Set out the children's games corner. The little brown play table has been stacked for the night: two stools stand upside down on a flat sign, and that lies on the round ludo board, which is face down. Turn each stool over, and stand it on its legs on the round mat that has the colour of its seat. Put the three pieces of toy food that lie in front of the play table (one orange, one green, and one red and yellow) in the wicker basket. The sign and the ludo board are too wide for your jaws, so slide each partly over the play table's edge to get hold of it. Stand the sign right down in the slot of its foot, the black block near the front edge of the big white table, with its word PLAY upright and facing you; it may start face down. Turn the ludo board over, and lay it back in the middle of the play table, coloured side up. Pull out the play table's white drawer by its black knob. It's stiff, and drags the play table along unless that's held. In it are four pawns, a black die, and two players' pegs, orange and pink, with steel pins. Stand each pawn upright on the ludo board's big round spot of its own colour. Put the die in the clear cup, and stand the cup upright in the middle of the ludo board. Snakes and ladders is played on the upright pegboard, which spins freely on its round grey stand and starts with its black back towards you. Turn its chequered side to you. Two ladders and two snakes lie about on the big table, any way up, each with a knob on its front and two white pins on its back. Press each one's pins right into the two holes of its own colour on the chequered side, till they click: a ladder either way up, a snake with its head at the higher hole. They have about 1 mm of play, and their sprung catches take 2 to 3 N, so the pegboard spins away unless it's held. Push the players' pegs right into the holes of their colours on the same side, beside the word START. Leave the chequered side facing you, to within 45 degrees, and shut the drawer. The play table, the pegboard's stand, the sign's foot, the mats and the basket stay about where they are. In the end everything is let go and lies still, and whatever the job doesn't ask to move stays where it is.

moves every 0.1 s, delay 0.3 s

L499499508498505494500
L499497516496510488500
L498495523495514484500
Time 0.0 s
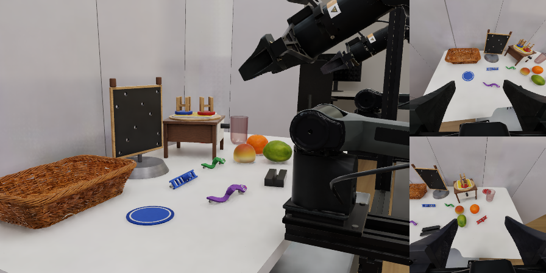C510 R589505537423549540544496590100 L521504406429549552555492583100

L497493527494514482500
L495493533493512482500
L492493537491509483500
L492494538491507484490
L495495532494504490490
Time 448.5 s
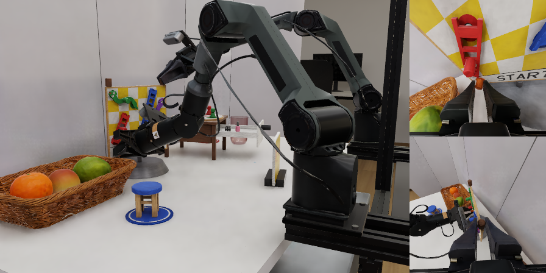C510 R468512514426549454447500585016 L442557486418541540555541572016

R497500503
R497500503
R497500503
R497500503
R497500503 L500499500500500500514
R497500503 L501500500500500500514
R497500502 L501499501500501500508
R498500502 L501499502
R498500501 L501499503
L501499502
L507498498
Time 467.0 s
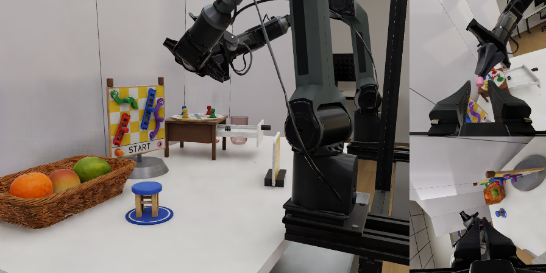C510 R493498507426529439527595513006 L492499502498509600586551497035

L500500500500499501487
L499500500500499500487
L500501500500500500487
hold
hold
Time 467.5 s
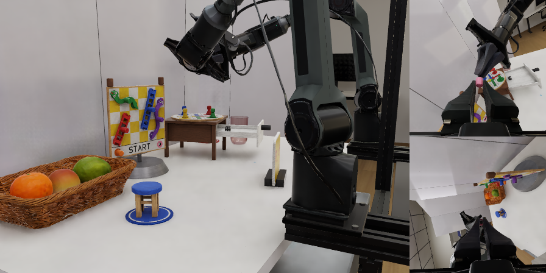C510 R493498508426529439526596513006 L493499503497509600586551498014

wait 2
R500501499500501499520
R500501499500501499520
R500501499500500500514
R501500498
R502500498
R502500498
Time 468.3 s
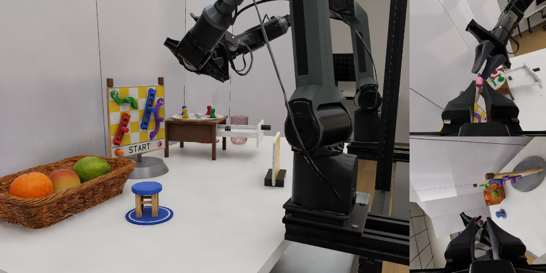C510 R493498508425529440527595512024 L492499503497509600586552498014

R501500498
R507497503
R511495508
R513493511
R510493510
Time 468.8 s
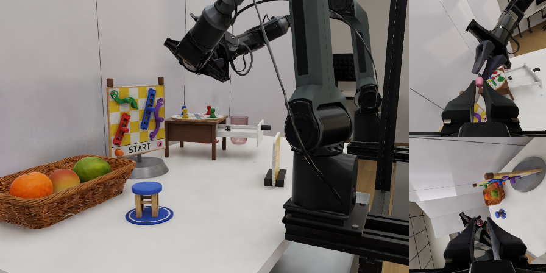C510 R493499508426530440527595513024 L492499503497509600586552498014

R509495508
R509496507
R509496507
R509495507
R509495508
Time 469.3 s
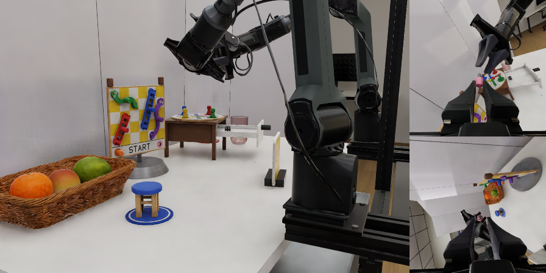C510 R496497511426529440527596513024 L492499503497509600586552498014

R509495507
R507496506
R505497504
R503498503
R502499502
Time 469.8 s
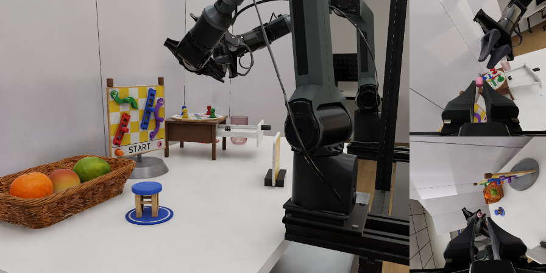C510 R499496513426529439526596513024 L492499503497509600586552498014

R502499502
R502499502
R502498502
R501499501
hold
hold
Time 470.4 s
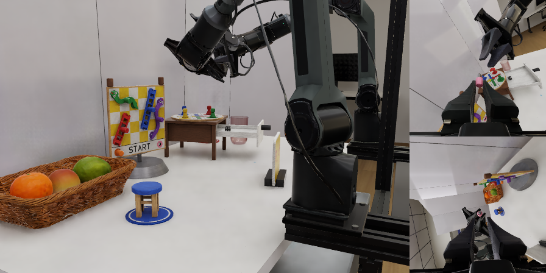C510 R500496513426529439526596513025 L492499503497509600586551498014

hold
R496501501506497504500 L496512500501494495490
R492503502512494508500 L493525500501489489490
R488504503517491512500 L491534501502485486490
R485507504519491513500 L490536502502484484490
R485509504520490513500 L490535502503483484490
R485509504520490513500 L490534502503483485490
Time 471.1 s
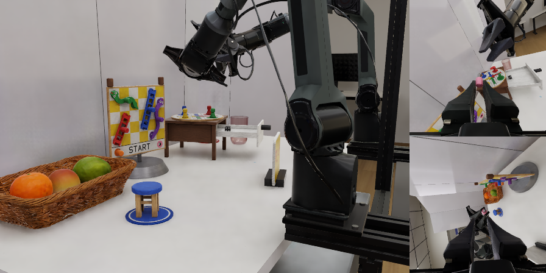C510 R500495514427529439521596521025 L491505502490510599589544504014

R485508504520490513515 L490534502503483485490
R485508503519490513515 L490534501503483485490
R485508503519490513508 L490534501503483485490
R485509503519490513500 L491535501503483485490
R485509504519490513500 L491535501503483485490
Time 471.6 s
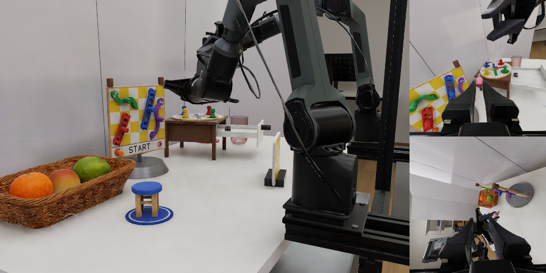C510 R494497515430533437500588547035 L487521503470513594594522527014

R484509503520490513500 L491535501503483484490
R484508502520490513500 L491534502504483484490
R485508501519490513500 L490532503504484484490
R485508501519489513500 L491531503505484484490
R485509501519489513500 L491532504504484484490
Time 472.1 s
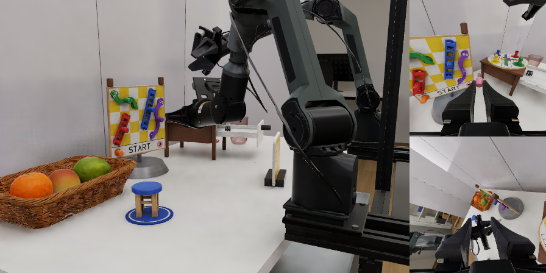C510 R489500518432538437478572566039 L484538502451521585587501550014

R486509500518490513500 L492531504504484485490
R487508499516491511500 L493528504503486486490
R488506499514493509500 L495524503502489488490
R487507500515492510500 L498514503501494492490
R486507501517491512500 L501506503501497496490
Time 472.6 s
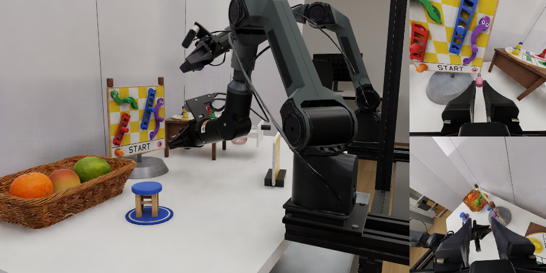C510 R484502519433542438458548577039 L480553502438529573571481568014

R485508501517491512500 L503500504
R486508500516492511500 L503498505
R488507500513493509500 L503498505
R488506500513494509500 L502498505
R487506501512494509500 L502499503
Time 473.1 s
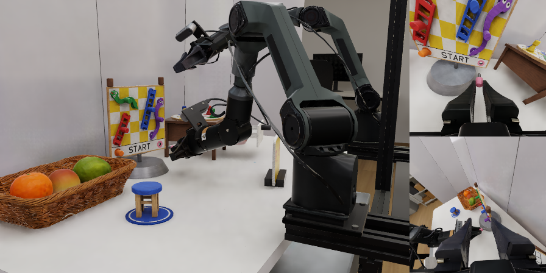C510 R480504520434545440444524579039 L478558502434534567562474574014

R487506501513494509500 L502500502
R490506500509496507500
R493505499505498504500
R494504499502499502500
R494503499
